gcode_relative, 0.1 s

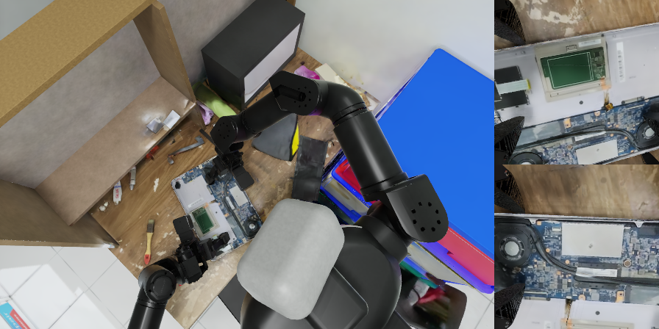R 415 -70 7, -1 19 -98, 14 97 18, 91. L 269 102 15, 16 -34 -92, -40 -88 26, 92. Camera 152 40 1092, 22 -19 -96, -66 -75 0

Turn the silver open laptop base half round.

T1 G91 G1 X3.3 Y2.8 Z-0.1 A-0.2 B-0.6 C2.2 S88.8
T2 G91 G1 X-3.1 Y-4.8 Z-0.5 A0.1 B0.5 C2.1 S91.4
